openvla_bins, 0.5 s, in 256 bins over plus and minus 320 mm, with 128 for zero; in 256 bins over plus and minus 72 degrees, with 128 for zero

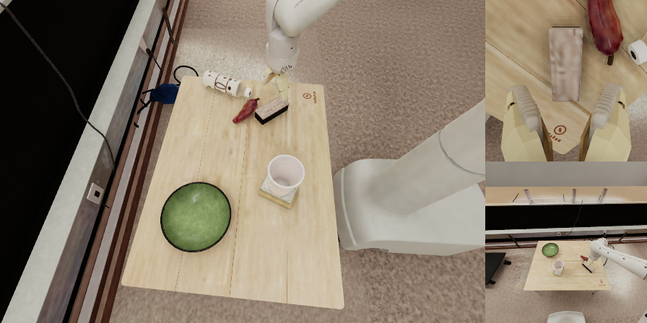R 113 -248 775, 0 45 89, -58 -72 37, 84. Camera 703, 0 -46 -89

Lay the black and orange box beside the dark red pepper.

128 128 128 128 128 128 148
